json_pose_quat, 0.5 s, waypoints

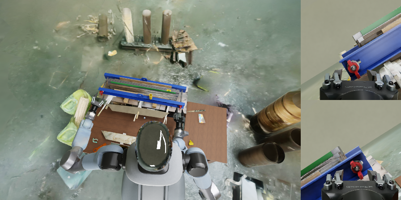R 454 -207 586, 100 -8 -1, -7 -84 -54, 56. L 579 486 585, 98 -21 0, -18 -82 -54, 58. Camera -101 0 1794, 46 3 -88, 4 -100 -2
{"right": {"position": [0.454, -0.207, 0.586], "rotation": [0.172, -0.672, 0.229, -0.682], "gripper": 0.056}, "left": {"position": [0.579, 0.486, 0.585], "rotation": [0.126, -0.652, 0.273, -0.696], "gripper": 0.058}}

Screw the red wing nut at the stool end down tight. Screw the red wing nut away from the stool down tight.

{"right": {"position": [0.454, -0.208, 0.585], "rotation": [-0.154, -0.704, -0.094, -0.686], "gripper": 0.058}, "left": {"position": [0.579, 0.485, 0.588], "rotation": [-0.201, -0.701, -0.048, -0.683]}}
